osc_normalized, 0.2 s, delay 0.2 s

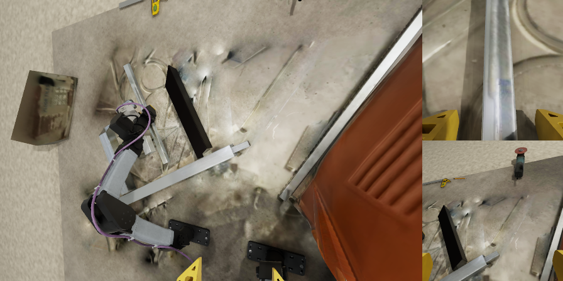R 267 -126 468, 89 12 -44, 4 -98 -18, 93. L 524 433 19, 63 38 -68, 49 -87 -2, 55. Camera 457 -170 696, -6 36 -93, 5 -93 -36

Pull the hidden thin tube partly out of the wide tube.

[0.000, 0.000, 0.000, 0.000, 0.000, 0.000, -1.00, -0.012, -0.011, 0.152, -0.006, 0.024, -0.002, -0.21]
